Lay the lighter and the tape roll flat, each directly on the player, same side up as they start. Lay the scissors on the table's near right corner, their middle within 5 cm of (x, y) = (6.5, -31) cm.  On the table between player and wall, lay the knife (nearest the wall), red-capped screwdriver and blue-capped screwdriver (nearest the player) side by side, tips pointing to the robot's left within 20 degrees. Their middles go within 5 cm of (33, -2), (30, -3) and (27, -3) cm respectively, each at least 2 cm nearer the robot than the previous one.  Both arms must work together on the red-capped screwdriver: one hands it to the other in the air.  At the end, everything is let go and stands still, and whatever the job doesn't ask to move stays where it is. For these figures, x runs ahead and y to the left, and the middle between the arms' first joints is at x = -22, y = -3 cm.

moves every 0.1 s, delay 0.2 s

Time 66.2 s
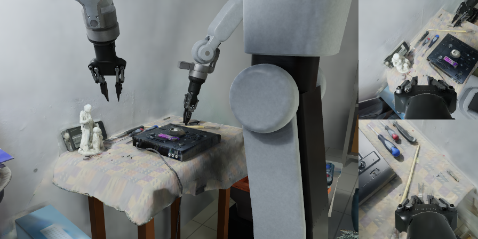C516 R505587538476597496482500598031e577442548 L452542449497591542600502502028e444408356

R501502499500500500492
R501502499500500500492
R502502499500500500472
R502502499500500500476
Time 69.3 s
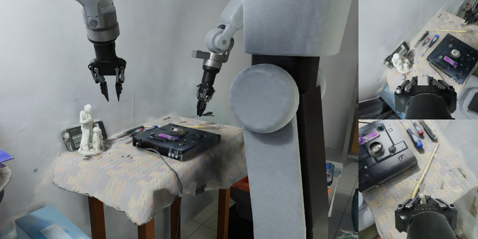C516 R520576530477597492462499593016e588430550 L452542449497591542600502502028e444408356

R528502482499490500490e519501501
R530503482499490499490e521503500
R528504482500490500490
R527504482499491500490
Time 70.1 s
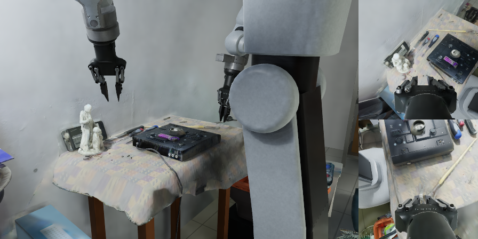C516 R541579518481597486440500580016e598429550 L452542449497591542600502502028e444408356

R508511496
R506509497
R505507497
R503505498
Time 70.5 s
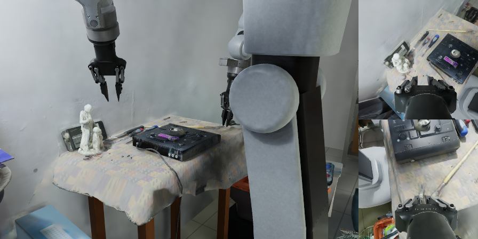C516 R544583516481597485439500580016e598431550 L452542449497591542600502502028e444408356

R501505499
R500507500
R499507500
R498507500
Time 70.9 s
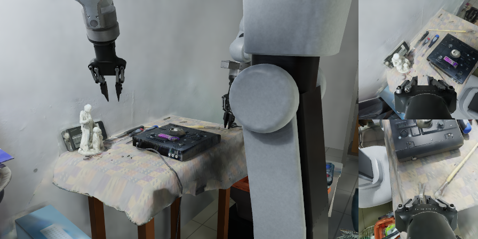C516 R545585515481597485439500580016e597433550 L452542449497591542600502502028e444408356

R498504500e502506500
R498502500e503504500
R499500500
hold
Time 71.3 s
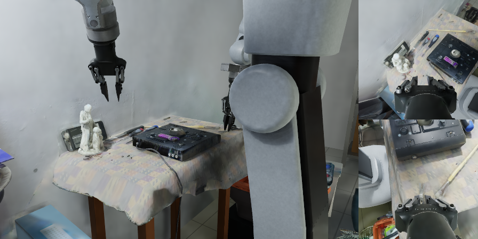C516 R545587515481597485439500579016e597435550 L452542449497591542600502502028e444408356

hold
R500500500500499500514
R499500500500499500510
R500490502500500500507
R502479502
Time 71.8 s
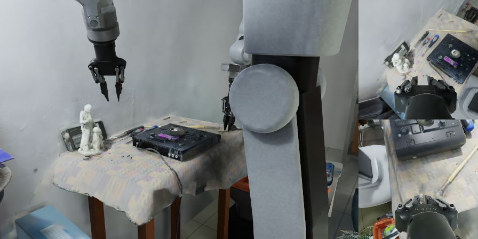C516 R545587515481597485439500579020e598434550 L452542449497591542600502502028e444408356

R502461505
R503449506
R500443509e553472487
R501443509e557479483
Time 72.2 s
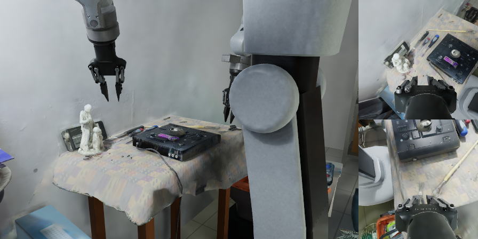C516 R546576517482597485439500579024e605428549 L452542449497591542600502502028e444408356

R499466504
R497489501
hold
hold
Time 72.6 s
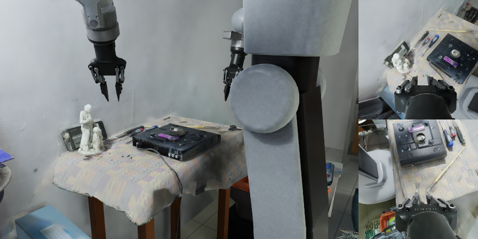C516 R547559520480597485439500579024e621420544 L452542449497591542600502502028e444408356

hold
hold
hold
hold
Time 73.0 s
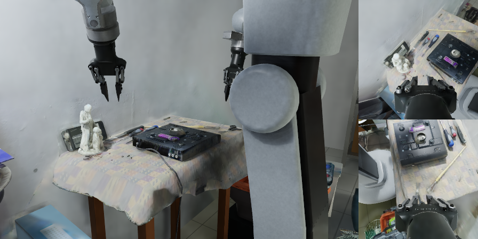C516 R547559520481597485439500579024e621420544 L452542449497591542600502502028e444408356

hold
hold
hold
hold
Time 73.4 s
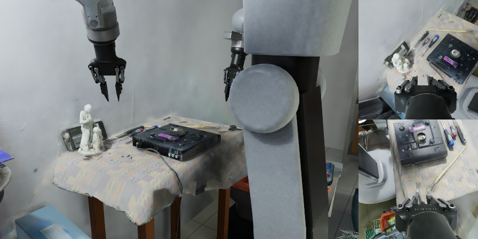C516 R547559520481597485439500579024e621420544 L452542449497591542600502502028e444408356

hold
hold
hold
hold
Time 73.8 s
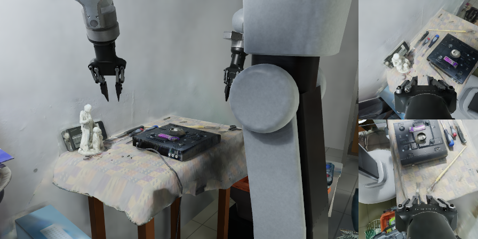C516 R547559520481597485439500579024e621420544 L452542449497591542600502502028e444408356

done
